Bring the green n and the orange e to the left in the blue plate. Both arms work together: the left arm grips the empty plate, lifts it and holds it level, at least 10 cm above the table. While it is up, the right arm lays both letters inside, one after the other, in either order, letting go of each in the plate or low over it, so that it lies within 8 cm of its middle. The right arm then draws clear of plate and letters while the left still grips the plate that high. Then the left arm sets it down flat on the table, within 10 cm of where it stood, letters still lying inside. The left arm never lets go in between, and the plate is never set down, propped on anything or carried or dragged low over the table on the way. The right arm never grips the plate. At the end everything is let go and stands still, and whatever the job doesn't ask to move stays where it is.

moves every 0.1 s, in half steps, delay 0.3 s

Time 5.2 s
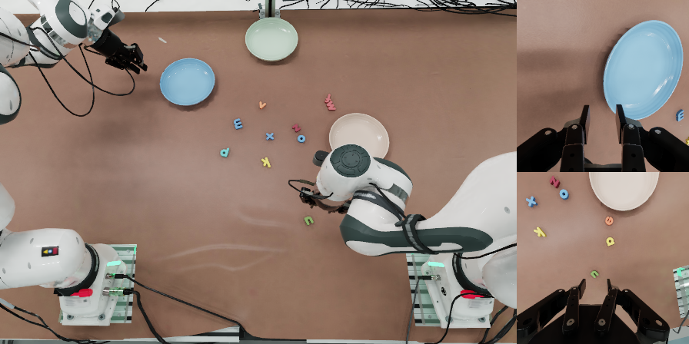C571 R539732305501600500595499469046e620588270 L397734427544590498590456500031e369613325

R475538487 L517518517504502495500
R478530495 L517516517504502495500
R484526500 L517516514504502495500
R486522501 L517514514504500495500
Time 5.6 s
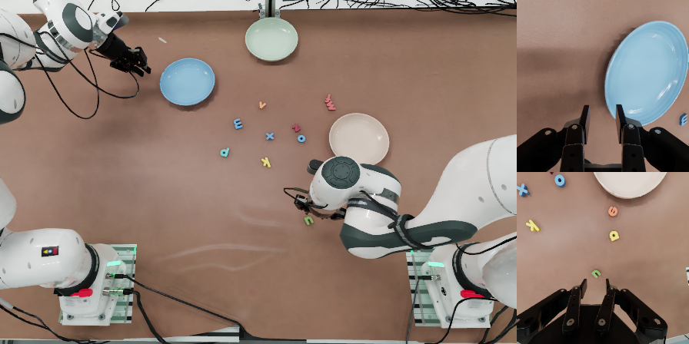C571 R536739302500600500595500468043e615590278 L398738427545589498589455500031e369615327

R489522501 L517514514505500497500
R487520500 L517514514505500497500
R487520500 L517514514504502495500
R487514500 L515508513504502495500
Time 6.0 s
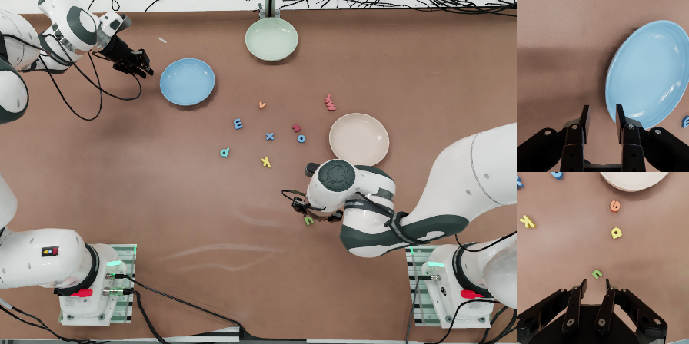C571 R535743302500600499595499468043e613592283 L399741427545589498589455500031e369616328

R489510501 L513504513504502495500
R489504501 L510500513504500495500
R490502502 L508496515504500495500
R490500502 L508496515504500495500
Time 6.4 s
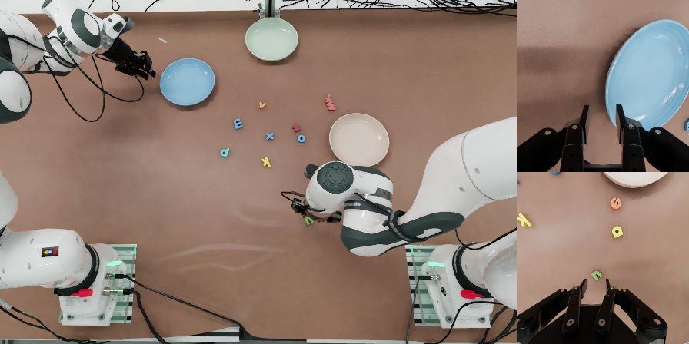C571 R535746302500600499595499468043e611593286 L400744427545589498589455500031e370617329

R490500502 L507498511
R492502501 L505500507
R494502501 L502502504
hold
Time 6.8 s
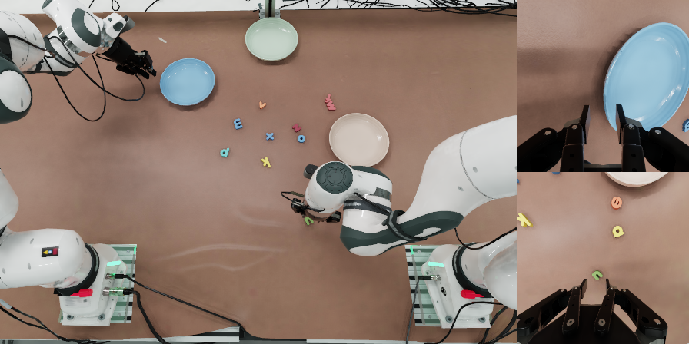C571 R534746302500600499595500468043e611593286 L401743428546589499589454500031e370618330

hold
hold
hold
hold
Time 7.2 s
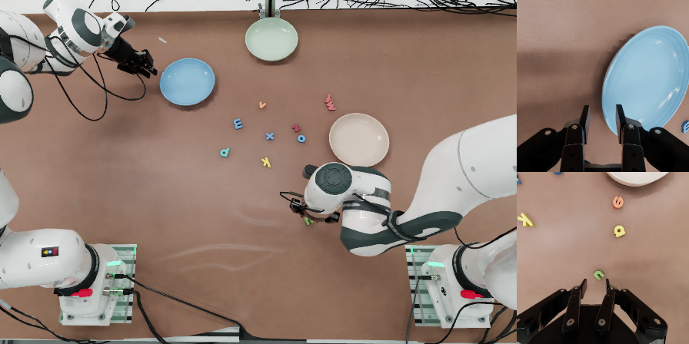C571 R534746302500600500595500467043e610594286 L402744429546589499589454499031e370618330

hold
R500502500501490498500 L509516495
R501504498501480498500 L519534493
R501510498498466499500 L528548492
R503514500498456499500 L530556492
R503516500498450499500 L529556490
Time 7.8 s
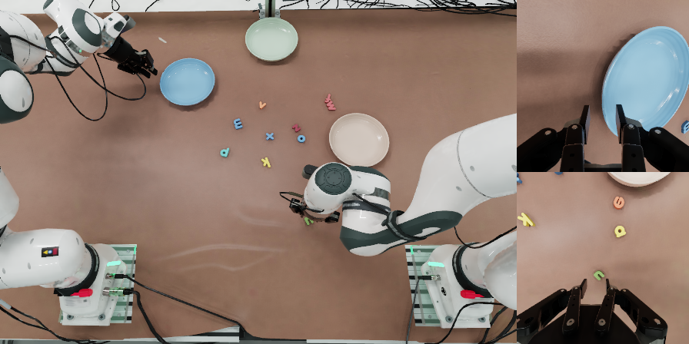C571 R533746302500600500595500469043e610594287 L402744429547589499589453499031e370619330

R503516503498446499500 L526552493
R502518504497444500500 L518534497
R503518505497444500500 L511518499
R502518507497444500500 L504504501
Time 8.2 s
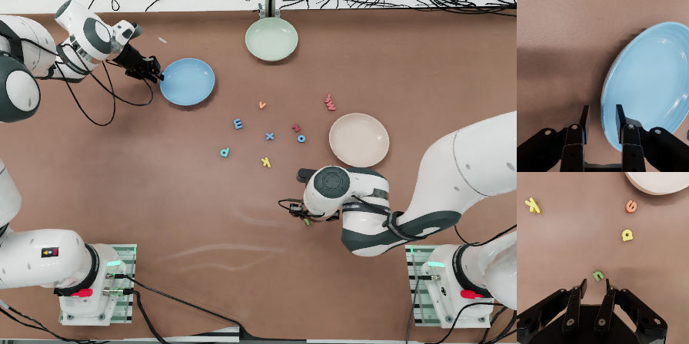C571 R534748301500600501599500488043e609595288 L406752428547588499588453499031e370622333

R503518505497444500500
R502516504497450500500
R500514503497454500500
R500518503497466500500
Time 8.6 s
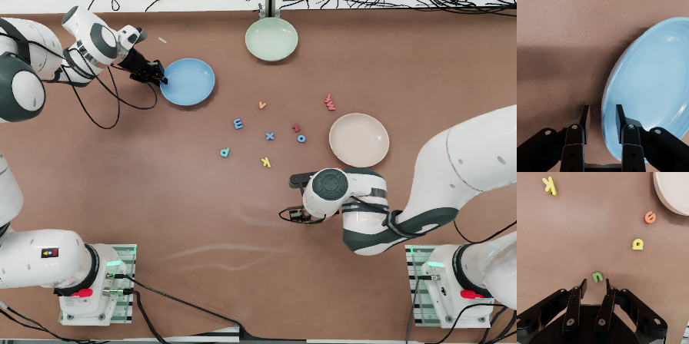C571 R534750301501600501599499515043e608596291 L408755428547588499588453499031e371624334

R502522504497476500500
R501520506496486502500
R501522506496490502500
R499520504497494500500
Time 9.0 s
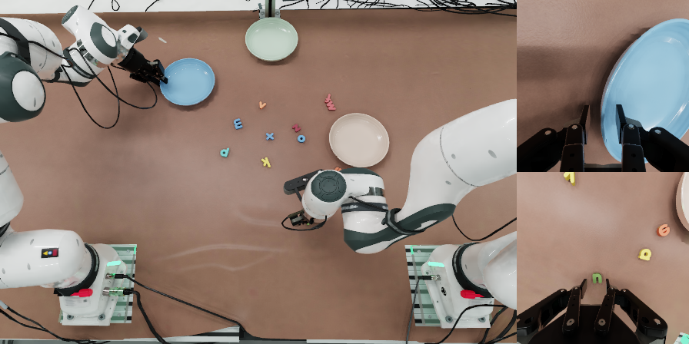C571 R534753301501600501594499535043e607597293 L408755428547588499588453499031e371624334

R500520503
R499520502
R498518499
R497512497
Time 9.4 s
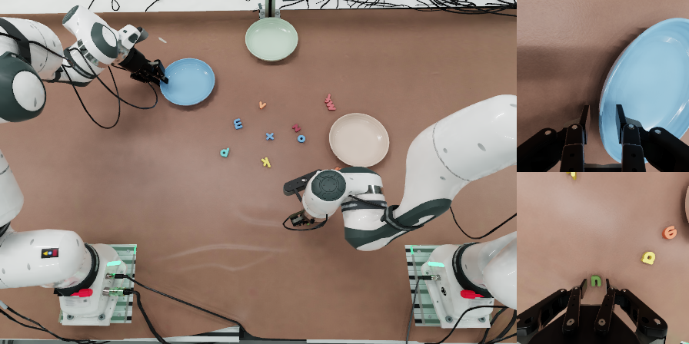C571 R535756302501600500593499538043e606599296 L408755428547588499588453499031e371624334

R497506497
hold
hold
hold
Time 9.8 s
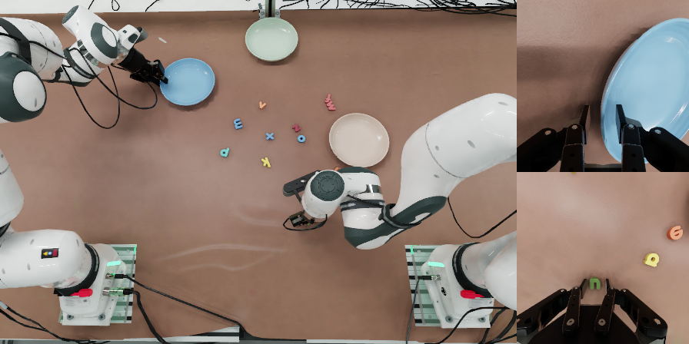C571 R535759302501600500592499539043e604601298 L408755428546589499589454499031e371624334

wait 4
R502498501502500501460 L500500497500500500469
R502498501502500501460 L500500497500500500469
R502498501500500500460 L500500497500500500469
R503498500500500500476 L500500497500500500486
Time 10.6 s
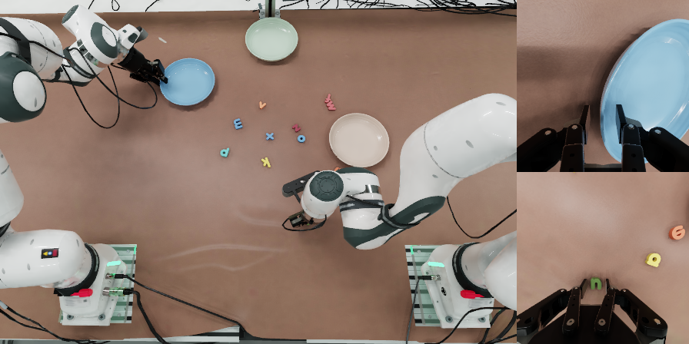C571 R534759302501600500592500539042e604601298 L408755428546589499589454499031e371624334

R503498500500500500479 L500500497500500500495
R503498500500500500479 L500500497500500500495
R503498500500500500479 L500500497500500500495
hold
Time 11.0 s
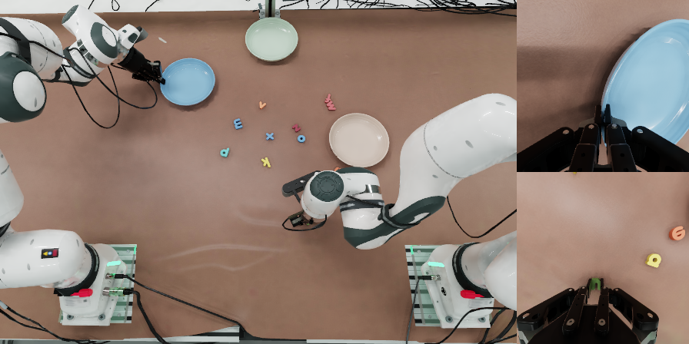C571 R534759302500600500592500539021e604601298 L408755428546589499589454499005e371624334

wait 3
R503472500 L500472497
R503446500 L500442500
R503416500 L500398500
R512392505501502498490 L500364497
R519380508505502497490 L503344490
R525378511507504495490 L504340483
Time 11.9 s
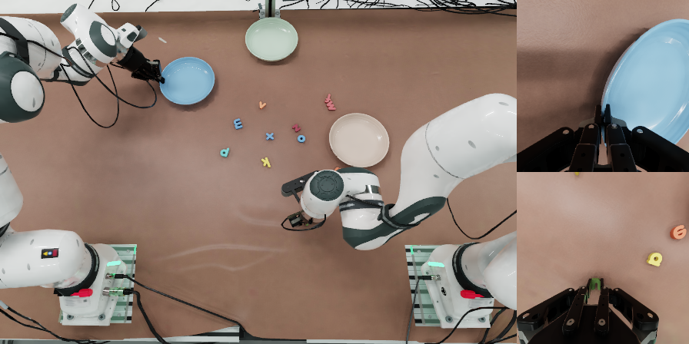C571 R532756301499600498592501538021e605600297 L408752429547589500589453498005e372622332

R528390510507502495490 L525382464495496503495
R525404511507502495490 L545430446493496505495
R522414508505502497490 L559468435493496505495
R515422510 L572494430493496505495
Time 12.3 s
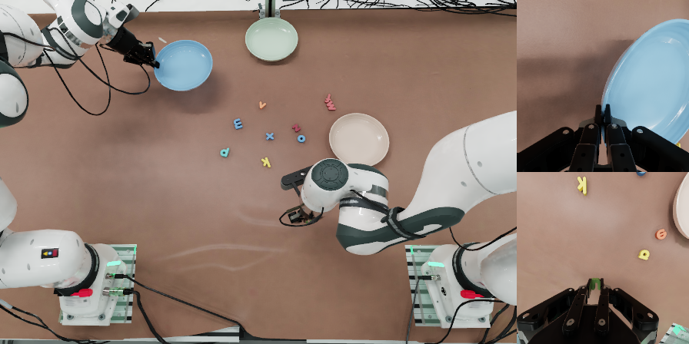C571 R531741301499600497594502535021e613593286 L410730429548588501588452496005e372612325

R511424512503502497490 L575500435495496503495
R505424512501502498490 L577500439496494502495
R501440508 L555496460497494500495
R493440515500502500490 L555492460499492502495
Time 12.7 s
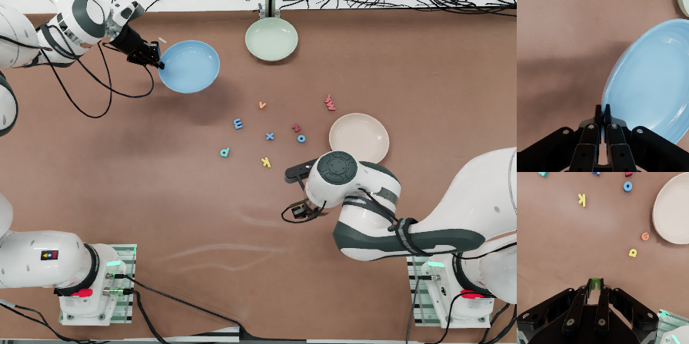C571 R533730302500600499594501533021e618588271 L418723420547588499588453496005e375605317

R489440522 L556490458499492502495
R487436528497502500490 L568490450499492502495
R486446523 L556490461499494502495
R483452530494502501490 L559488461497494500495
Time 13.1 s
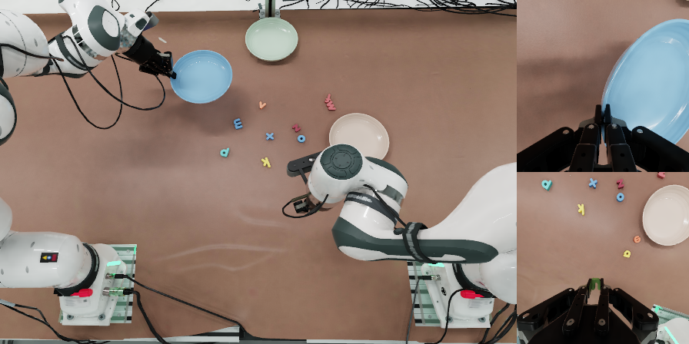C571 R534723304500600502595499531021e621588263 L428724412547589498588453496005e378602313

R482456537494502501490 L563488459498494499495
R479458547494504501490 L570488454498492499495
R482466537 L556490464500492500495
R480476543 L560488462499494502495
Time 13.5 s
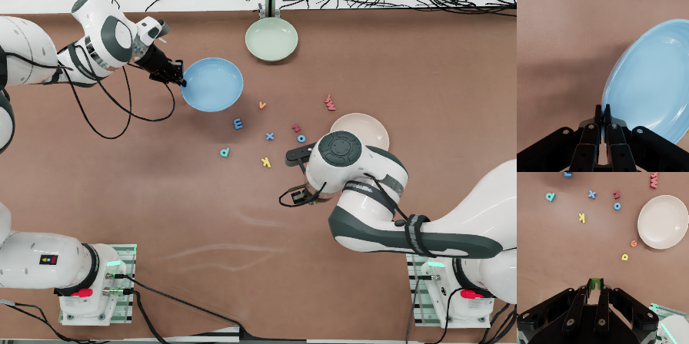C571 R532717309500600502596499528021e622587262 L437724404546589498589454496005e381600309

R476484548496498499490 L563488459499494502495
R471490557494498498490 L575486453498494499495
R473496545491500498490 L561486465498492499495
R467500548491502498490 L563488462498492499495
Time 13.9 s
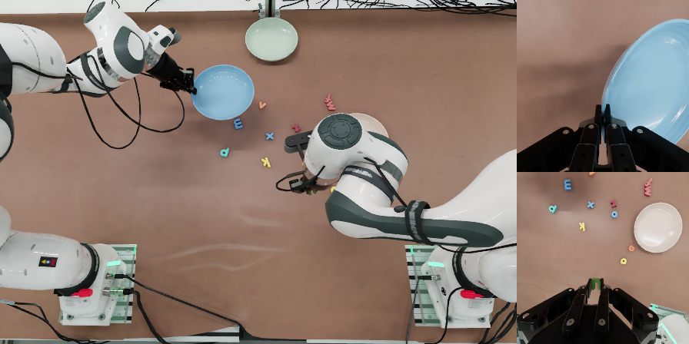C571 R530712315499600503597500525021e622587264 L445724397546589498589454496005e383598306

R465502551491502498490 L565486460499492502495
R464502559491504498490 L574486455500494500495
R467502546491504498490 L562486466
R467502548491504498490 L565486463
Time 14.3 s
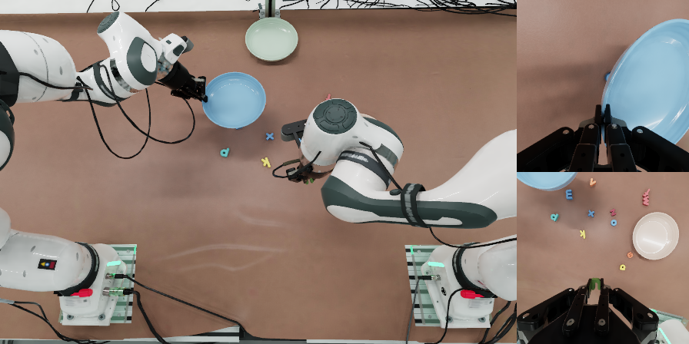C571 R528711322499600503597500525021e621588269 L454724390546589499589454496005e386597303

R466502553493504499490 L567486460498494499495
R466502560493504499490 L577484455498494499495
R470502548493504499490 L565484466498494499495
R470504551494504498490 L568484463498494499495
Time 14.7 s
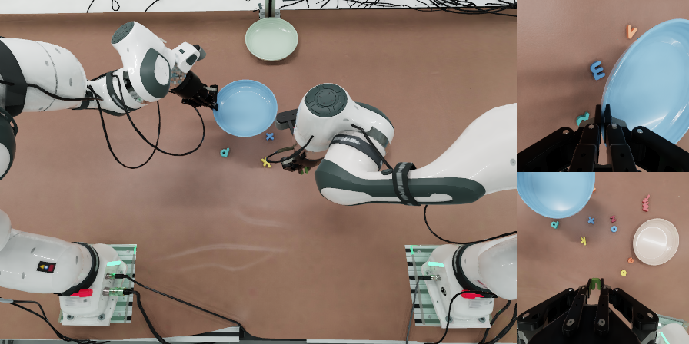C571 R525711329500600503597500524021e619589277 L463725383546589499589454496005e388596301

R468504557494504498490 L572484461498492499495
R466502563494504498490 L578484456498492499495
R460504576493506499490 L580484455498494499495
R457506586493506499490 L577484455498494499495
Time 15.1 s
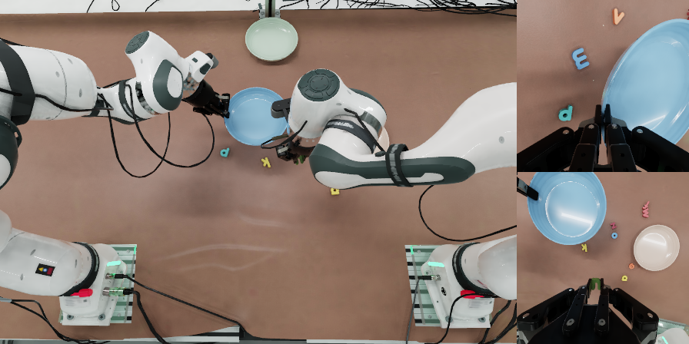C571 R523711336499600503598500522021e617591284 L472725376546589499589454496005e391595299

R462508567494506498490 L557484472498494499495
R458516569493506496490 L536484488498494499495
R458522569494506498490 L520486501498494499495
R463520557494504498490 L514486509498494499495
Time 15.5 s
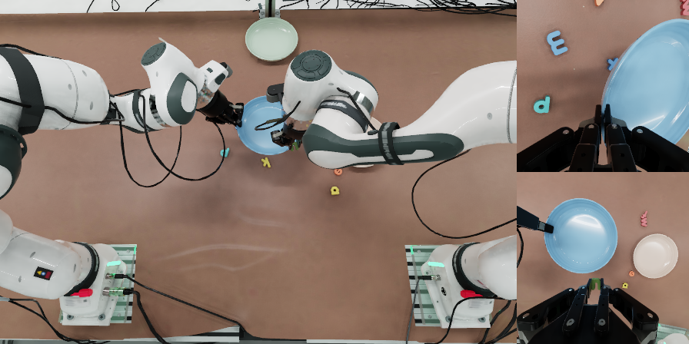C571 R519710347499600503598500519021e615594292 L482725368546589499589454496005e393595297

R467534548494504498490 L514486509498494499495
R474544538494502498490 L514484509498494499495
R477550530495502496490 L514486509
R478546526 L512488507
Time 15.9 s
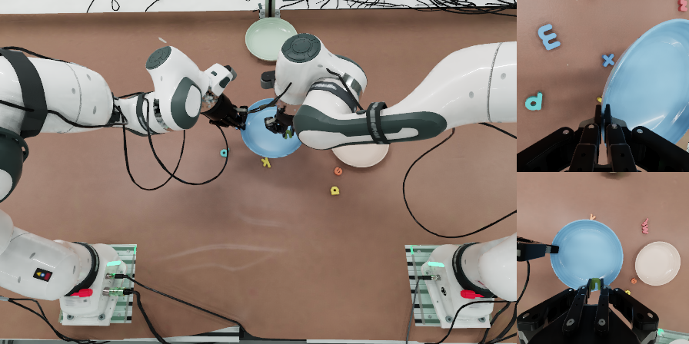C571 R516712356499600502599501517021e613599300 L484725366546589499589454496005e394595297

R481542520 L509492508
R483536514 L505498507
R485532511 L500502503
R485530511 L499504502
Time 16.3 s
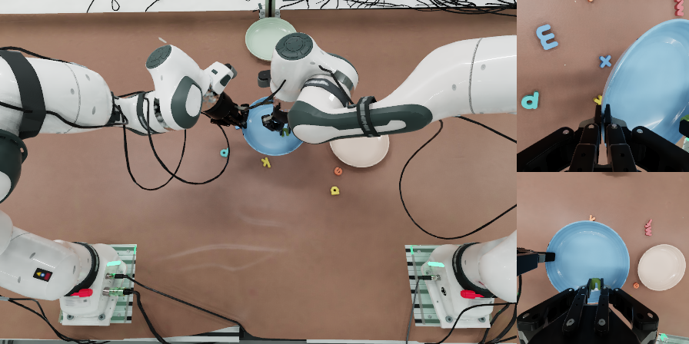C571 R514717359500600501599500516021e610602306 L485723367546589500589454499005e394595296

R485528511 L500504500
R487530510 L501504498
R487530510 L501504498
R487524510 L501504498
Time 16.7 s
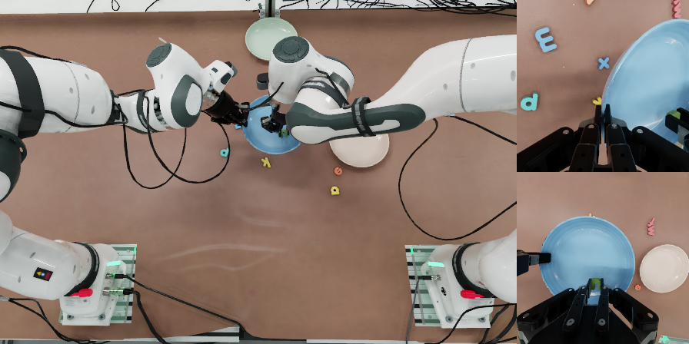C571 R514721360500600500599500516021e609604308 L485722368546589500589454499005e394595296

R489520509 L503504500
R489514509 L502504501
R489512509 L502504501
R489512509
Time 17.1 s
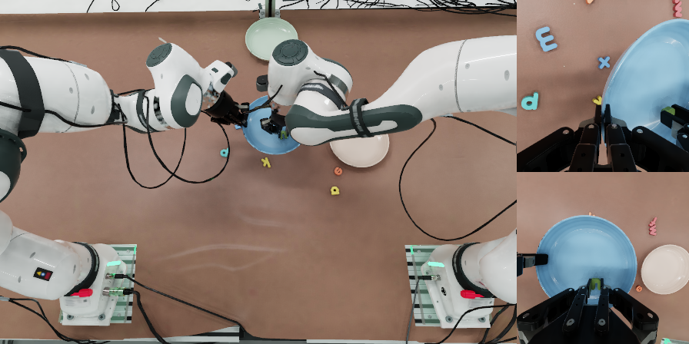C571 R514723360500600500599500516021e608605309 L485722367546589500589454499005e394595297

R489512509
R488512508
R489510507
R492506504
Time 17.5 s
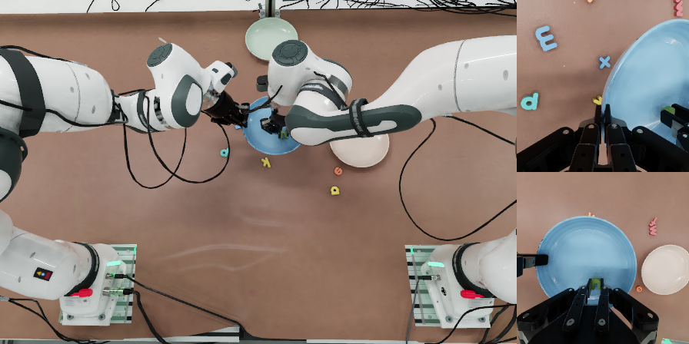C571 R514723360501600500599499516021e608606309 L485723367546589499589454499005e394595297

hold
hold
R504494498
R505494497
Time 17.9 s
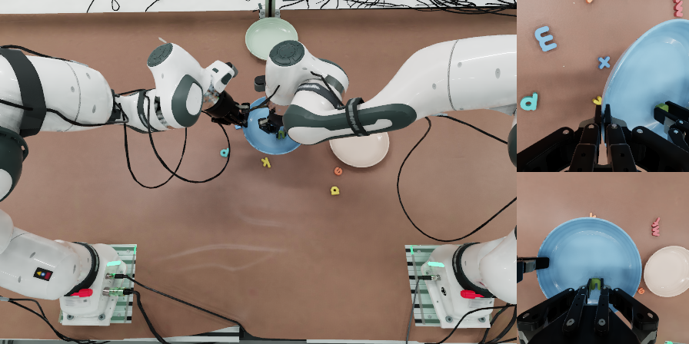C571 R512725361500600500599500516021e607607311 L485723368546589499589454499005e394595297

R507496498
R507496498
R507496498
R507496498
R507496498
R507496498500500500518
R507496498500500500518
R504496498500500500518
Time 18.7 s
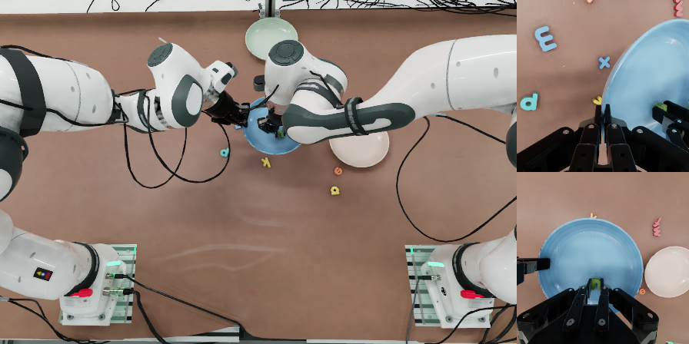C571 R511725361500600500599500516021e607608311 L485723368546589499589454499005e394595297

R504496498500500500509
R504496498
R504496498
R505498497
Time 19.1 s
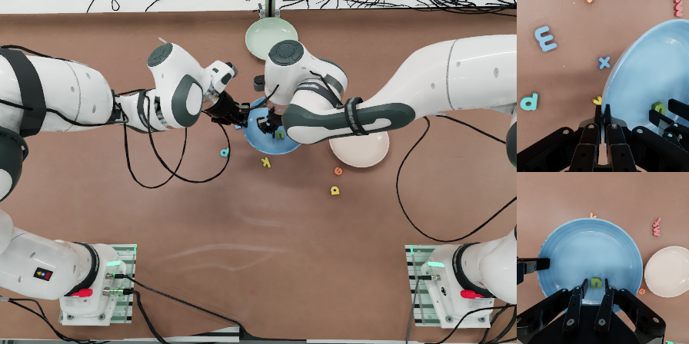C571 R512725361500600500599500516039e607607311 L485723368546589499589454499005e394595297

R505500497
R503502497
hold
hold
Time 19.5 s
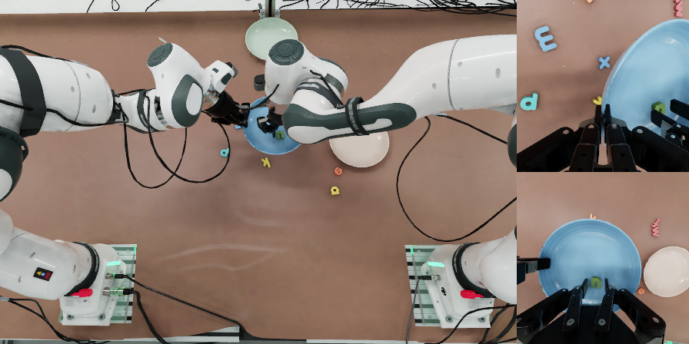C571 R512725361500600500599500516039e607607310 L485723368546589499589454499005e394595297

R500472500499504502500
R497442500
R526422488499516502500
R552410473499528502500
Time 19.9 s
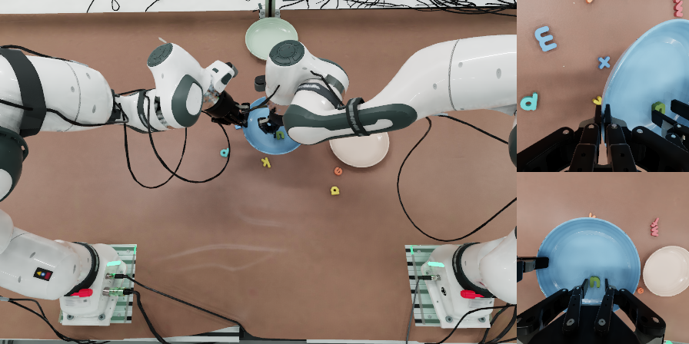C571 R512725361501600500599499516039e608606310 L485723368546589499589454499005e394595297

R576432462499530502500
R595460455500528500500
R602484452500526500500
R570496462500518500500
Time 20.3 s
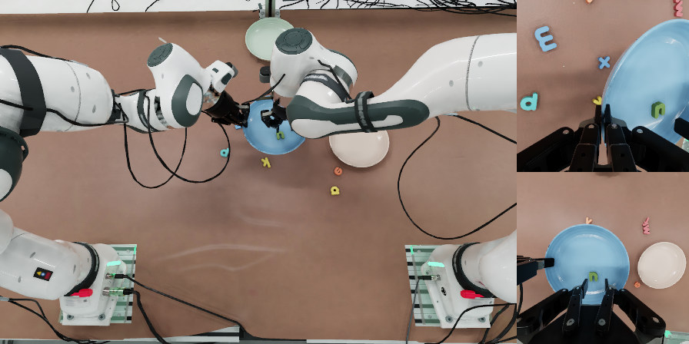C571 R516715361500600500600500508039e611602305 L485723368546589499589454499005e394595297

R565500466502518501500
R562498466502520504500
R569496464501522506500
R553494474503518505500
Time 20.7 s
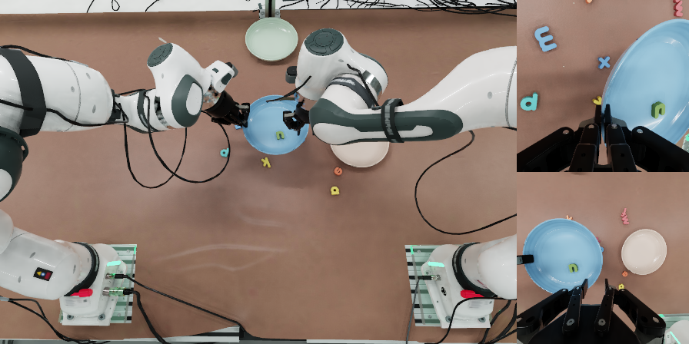C571 R530712356502600499600498496039e617594293 L485723368546589499589454499005e394595297

R559492473503516505500
R561494470503518505500
R571496468503520505500
R554494480503514505500
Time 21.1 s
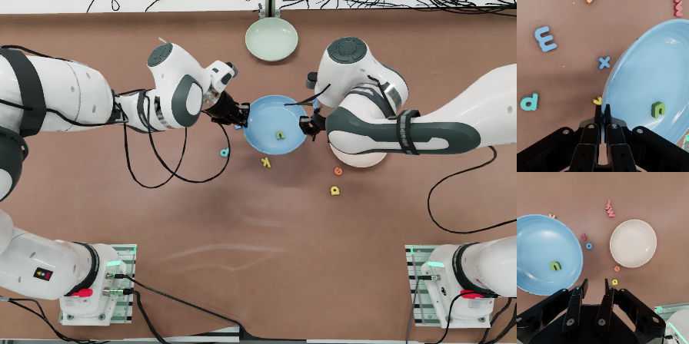C571 R541713351502600498599497486039e621590285 L485723368546589499589454499005e394595297

R552508481505516504505
R549524481505518507505
R552540481503524505500
R538560485503526505500
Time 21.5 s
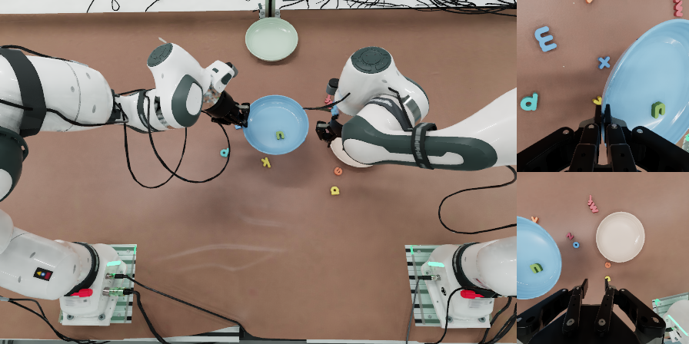C571 R552715346503600498597497476039e623588275 L485723368546589499589454499005e394595297

R522572492503528505500
R503580497503528505500
R487560503502518504500
R476566506499514504500
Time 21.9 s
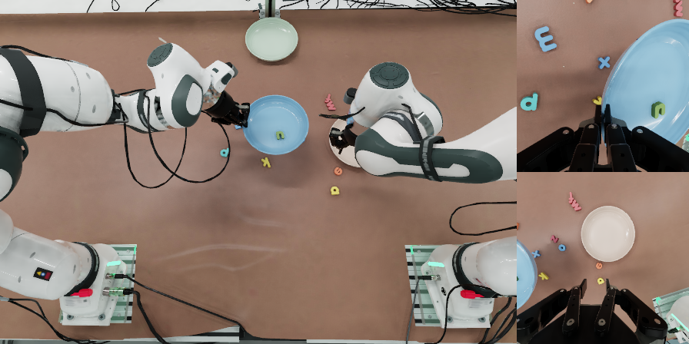C571 R561722343502600499594497465044e624587271 L485723368546589499589454499005e394595297

R470568511499512504500
R468572513499512504500
R470570511499510504500
R468560510498508506500
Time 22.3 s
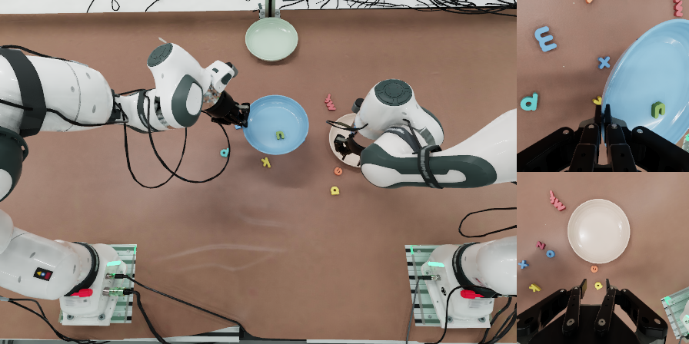C571 R564731341502600500589498454044e624588275 L485723368546589499589454499005e394595297

R470550511498504506500
R471540513
R473534514
R471530513
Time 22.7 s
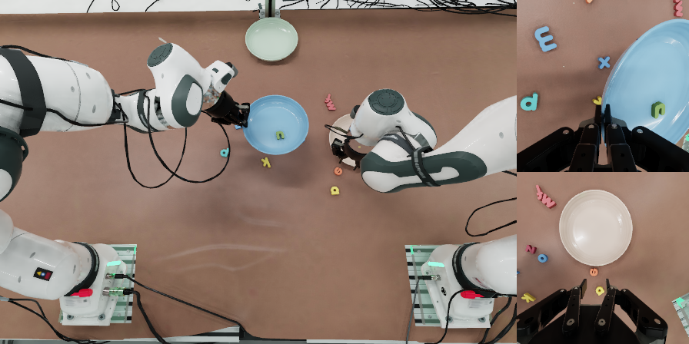C571 R564739341502600500586498448044e623590284 L485723368546589499589454499005e394595297

R470528514
R468530513
R467530511
R465524510
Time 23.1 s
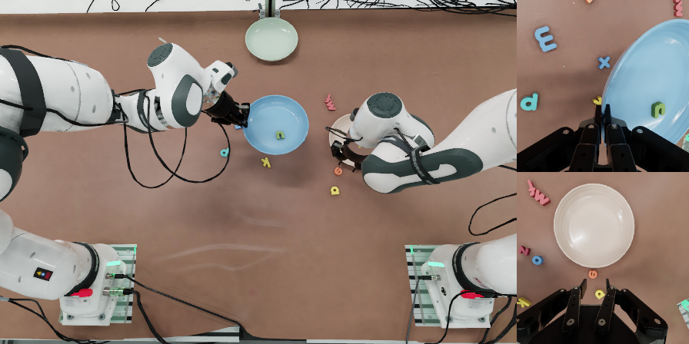C571 R564743341502600500585498448044e622591289 L485723368546589499589454499005e394595297

R464518509
R465514510
R465510510
R467510511
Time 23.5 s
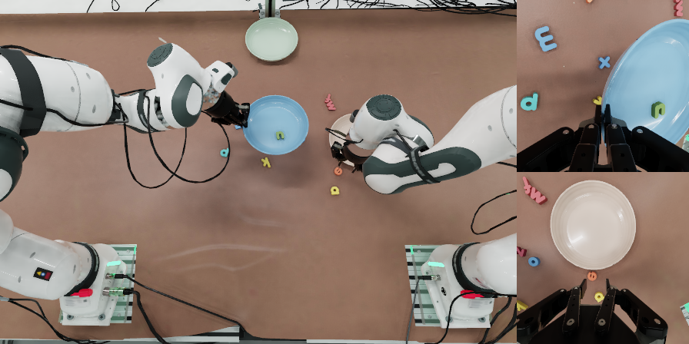C571 R565746341502600500585498447044e622592291 L485723368546589499589454499005e394595297

R470510508
R479510506
R489508504
R497504503
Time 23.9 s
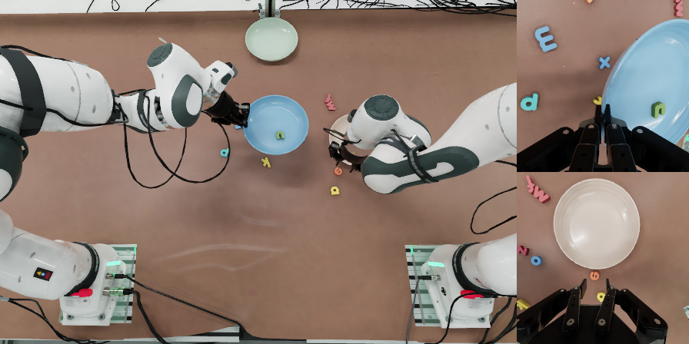C571 R562746342501600500585499448044e621593293 L485723368546589499589454499005e394595297

hold
R503494500
R504494498
R504494498
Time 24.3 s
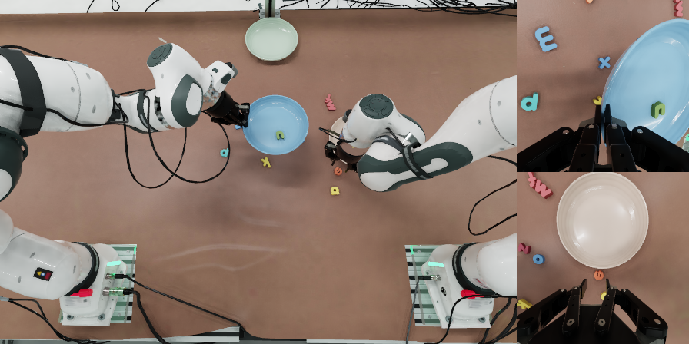C571 R560748343500600499586500448044e620594296 L485723368546589500589454499005e394595297

R504494498
R504494498
R504494498
R504494498
R504494498
R504512498
R507526498
R507532498
R505542497
R501546496
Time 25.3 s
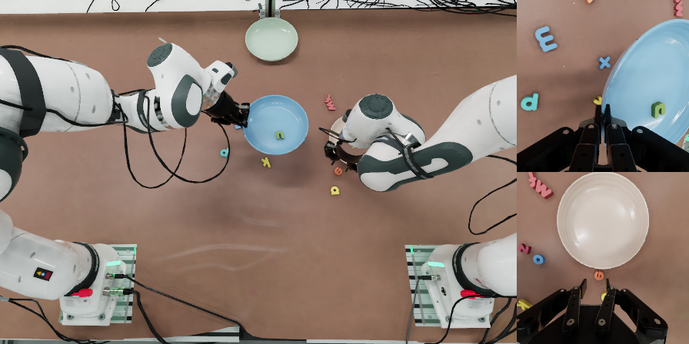C571 R560748343500600500586500449044e620594297 L485723368546589500589454499005e394595297

R498548496
R495546496
R494544498
R493542499
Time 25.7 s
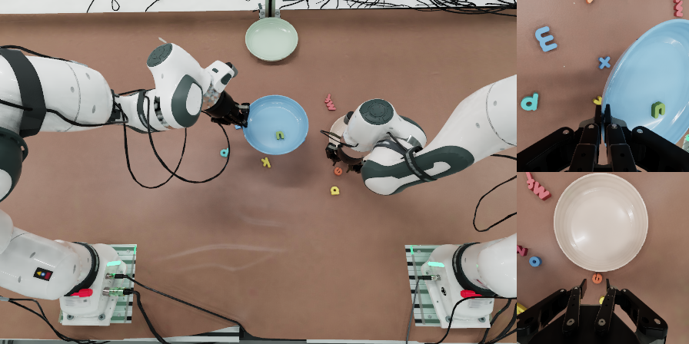C571 R562751343501600502586500449044e620595298 L485723368546589500589454499005e394595297

R493542499
R493538502
R492534504
R492528504
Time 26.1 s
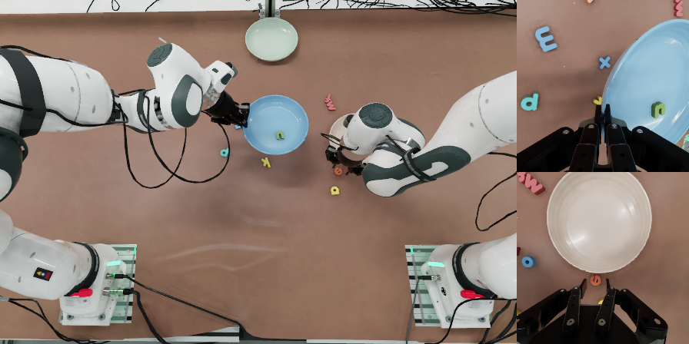C571 R562754342500600502586500449044e619597300 L485723368546589500589454499005e394595297

R491524505
R492522504
R492522504
R493520502
